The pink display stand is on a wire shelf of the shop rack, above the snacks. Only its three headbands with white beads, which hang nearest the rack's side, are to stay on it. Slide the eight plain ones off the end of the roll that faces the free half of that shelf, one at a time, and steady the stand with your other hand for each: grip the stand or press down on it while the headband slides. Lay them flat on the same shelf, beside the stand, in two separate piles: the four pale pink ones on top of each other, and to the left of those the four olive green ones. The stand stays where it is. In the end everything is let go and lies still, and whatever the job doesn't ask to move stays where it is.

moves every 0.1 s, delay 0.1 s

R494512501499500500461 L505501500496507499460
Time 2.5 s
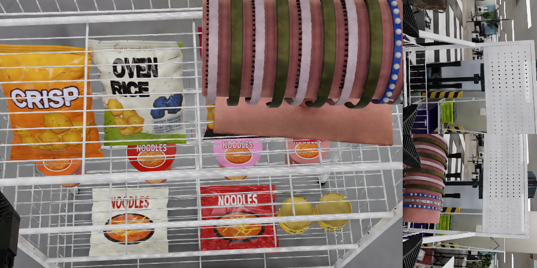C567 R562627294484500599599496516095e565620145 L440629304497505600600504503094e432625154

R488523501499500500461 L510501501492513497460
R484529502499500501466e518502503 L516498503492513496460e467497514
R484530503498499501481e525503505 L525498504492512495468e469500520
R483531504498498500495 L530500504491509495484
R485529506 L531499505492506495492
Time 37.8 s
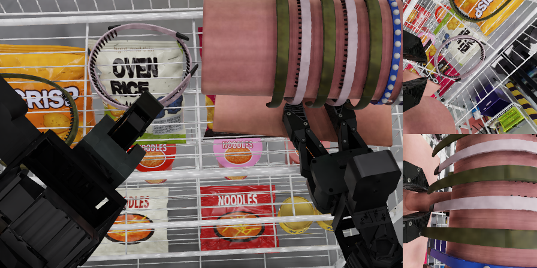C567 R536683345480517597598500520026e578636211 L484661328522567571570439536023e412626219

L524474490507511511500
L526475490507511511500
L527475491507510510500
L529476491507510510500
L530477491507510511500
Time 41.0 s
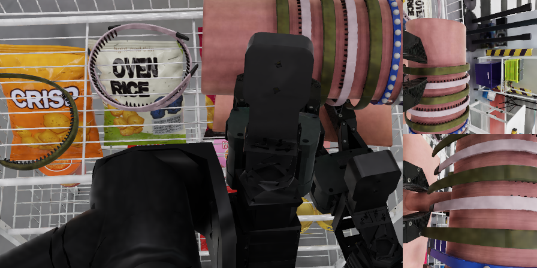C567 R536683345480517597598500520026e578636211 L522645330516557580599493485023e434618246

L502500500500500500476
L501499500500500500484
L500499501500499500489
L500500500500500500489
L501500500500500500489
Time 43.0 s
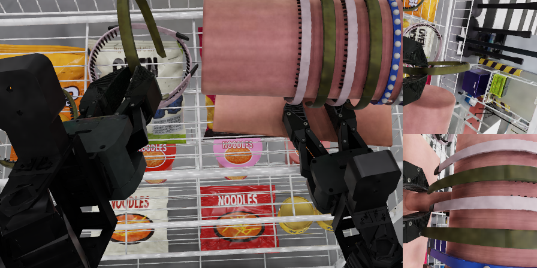C567 R536683345480517597598500520026e578636211 L480643330518548586593464500011e401616221

L465505493502491483490
L465506493501490484490
L467508492501490483490
L467508492501491483490
L467512492500491483490
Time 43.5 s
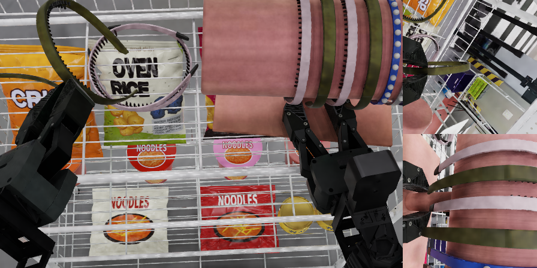C567 R536683345480517597598500520026e578636211 L463645326517538591576436512011e395617204

L468511493501490483490
L470515492501490484490
L471517492501490484490
L474519492501490483490e510510473
L476520492501490483490e513512474
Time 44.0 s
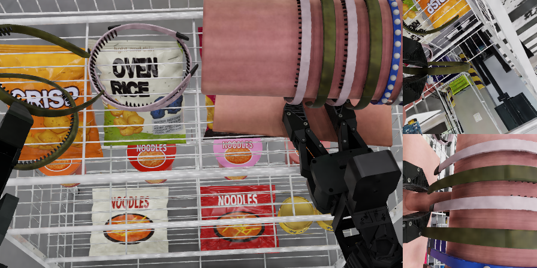C567 R536683345480517597598500520026e578636211 L450650323512529595552417519011e396618192

L478522493500490483490
L481522494501490484490
L486523495501491485490
L490524495500492487490
L491518497500494490490
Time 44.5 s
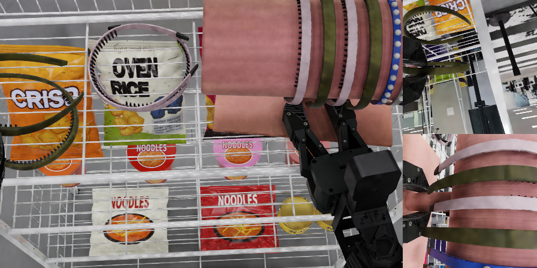C567 R536683345480517597598500520026e578636211 L441660320504523597521405522011e404624183

L495515498500495492490
L497512499501496494490
L499511498500497494490
L498511498500498495490
L499509499500498496490
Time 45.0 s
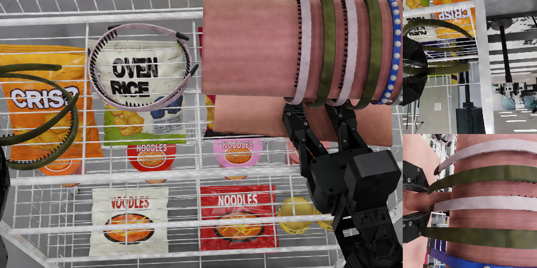C567 R536683345480517597598500520026e578636211 L439666319500521598507402521011e410627181

L499510499499497496490e511506496
L499508499500497496490e512506496
L499507499500498497490
L499505499
hold
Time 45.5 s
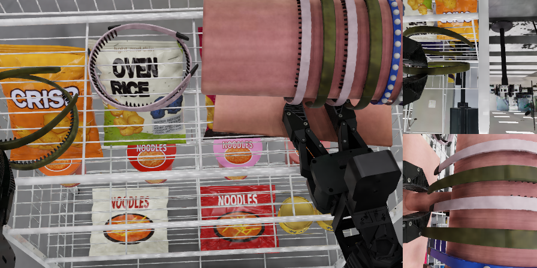C567 R536683345480517597598500520026e578636211 L439670319498521598500402521011e414630180

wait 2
L500510499
L500518500
L499516500
L500510501
L500504501500501500514
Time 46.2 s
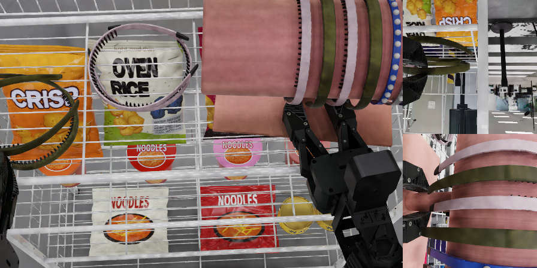C567 R536683345480517597598500520026e578636211 L438675319498520598500402520011e415630181

L501500500499501500510
L500505500491500500507
L500511501484500500500
L500508503482500501500
L501508503482500501500
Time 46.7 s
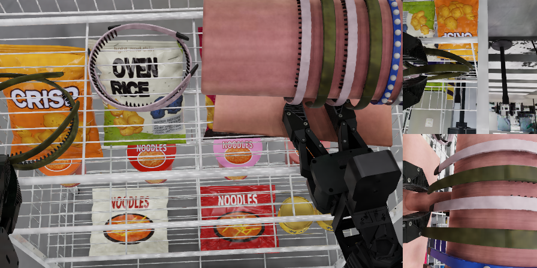C567 R536683345480517597598500520026e578636211 L438680319498537593499407537019e413630183

L502508503483501500500
L500510502482501500500
L499504502482500501500e500501520
L500497502482500501500e502502522
L501494499491500500500
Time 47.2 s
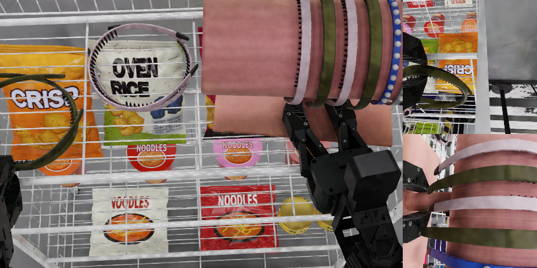C567 R536683345480517597598500520026e578636211 L439686318499571570499430571019e410629191

L500493496
L503492489501507505505
L503483491503514510505
L509478493504516511500
L514479492504516511500
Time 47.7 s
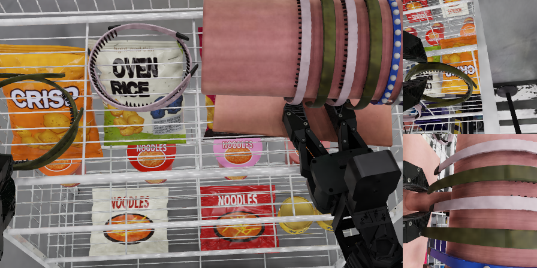C567 R536683345480517597598500520026e578636211 L440679315502569572517429568023e404625192

L521478493504516511500
L523477494504516511500
L527476496504516511500
L527476498504514511500
L529477498504513509500
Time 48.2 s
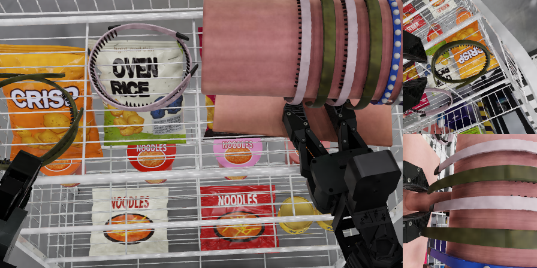C567 R536683345480517597598500520026e578636211 L451669313508566575547431556024e398620195

L530478499504512509500
L530479500504511509500e506504511
L532479500504511508500
L531481500504510508500
L531481501504509508500
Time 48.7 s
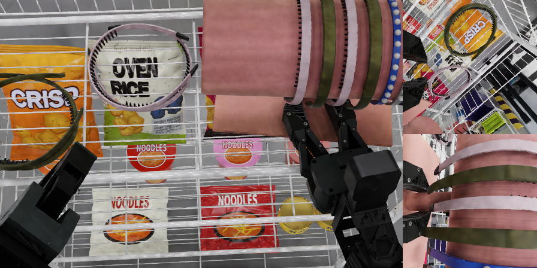C567 R536683345480517597598500520026e578636211 L466659313513563576568439540024e399620201

L533482501504509507500
L533482502504509507500
L533483502504509508500
L533483502504509508500
L532485503504508508500
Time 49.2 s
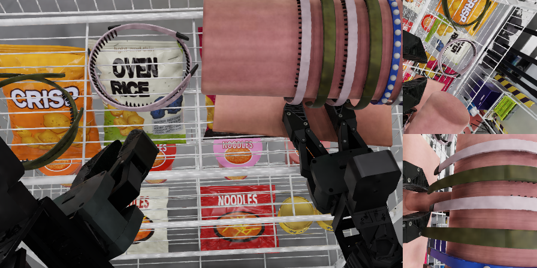C567 R536683345480517597598500520026e578636211 L483650314516561578582448524024e405623211

L532486504504508508500
L533487503504508508500
L532487504504507509500e526506520
L532488504504507509500e528505520
L532489505504507509500
